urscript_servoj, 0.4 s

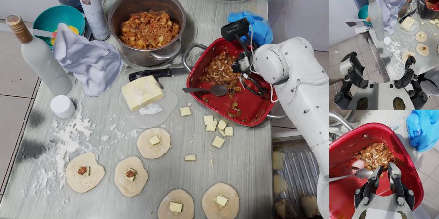R joints 11 -68 -2 -47 -4 -6 60, 680 -162 79, 49 23 -84, 53 -84 8, 17. L joints 113 -29 -162 -118 -8 -18 -80, 355 440 260, 75 -31 -58, -40 -92 -3, 120. Camera 189 8 815, 39 5 -92, 12 -99 0
servoj([0.1953, -1.1898, -0.0274, -0.8282, -0.0691, -0.1050, 1.0410]) # right
rq_move(219) # right
servoj([1.9759, -0.5144, -2.8320, -2.0621, -0.1381, -0.3188, -1.3941]) # left
rq_move(0) # left

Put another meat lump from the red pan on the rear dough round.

servoj([0.2067, -1.1620, -0.0235, -0.9112, -0.0638, -0.0471, 1.0582]) # right
rq_move(224) # right
